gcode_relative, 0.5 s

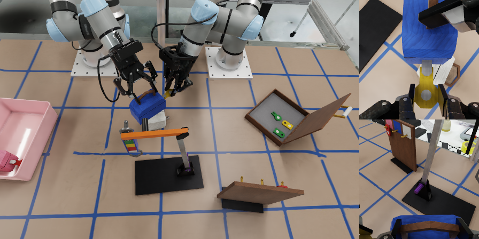R 456 -53 288, 59 48 -64, 62 -78 -2, 71. L 387 28 233, 25 -33 -91, -79 -62 1, 33. Camera 866 12 838, -50 7 -86, 3 100 6

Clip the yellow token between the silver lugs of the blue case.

T1 G91 G1 X0.0 Y0.0 Z0.0 A0.0 B0.0 C0.0 S31.3
T2 G91 G1 X-0.1 Y0.4 Z-0.1 A0.0 B0.0 C0.0 S46.4
